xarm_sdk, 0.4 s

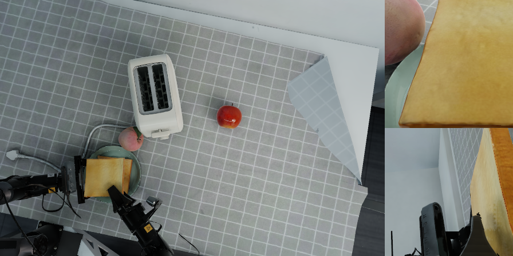R 200 101 95, 61 78 -16, -15 -9 -98, 34. L 227 163 36, 31 -86 -41, -94 -34 1, 71. Camera 348 -94 922, 10 2 -99, 21 -98 1
right.set_servo_cartesian([200.3, 100.8, 94.9, -99.3, 3.5, -38.7])
right.set_gripper_position(289)
left.set_servo_cartesian([227.1, 163.0, 36.3, 178.9, -65.9, -68.9])
left.set_gripper_position(603)

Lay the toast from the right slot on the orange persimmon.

right.set_servo_cartesian([178.3, 71.9, 100.7, -100.3, 3.4, -38.7])
right.set_gripper_position(339)
left.set_servo_cartesian([227.1, 163.0, 36.4, 179.3, -65.9, -69.2])
left.set_gripper_position(555)
